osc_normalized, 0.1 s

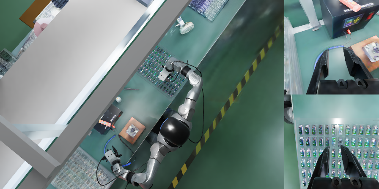R 244 -276 83, -1 38 -93, 100 -1 -2, 22. L 241 318 123, 72 -31 -62, -38 -93 2, 29. Camera 164 82 1460, 9 -12 -99, -80 -60 0

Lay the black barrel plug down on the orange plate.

done
